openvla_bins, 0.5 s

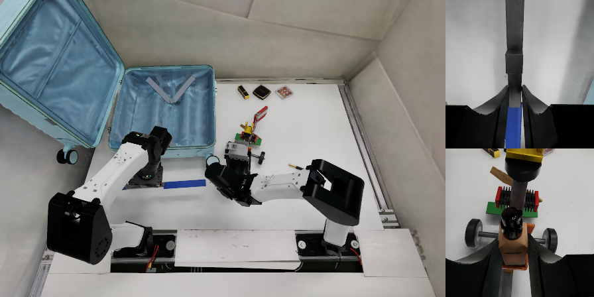R 75 13 849, 27 -77 58, 96 16 -23, 28. L -237 122 812, -36 49 80, -7 -87 50, 16. Camera 850, -1 -51 -86

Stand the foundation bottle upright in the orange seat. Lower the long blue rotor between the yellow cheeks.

128 128 128 127 128 128 0 128 128 128 128 128 128 0
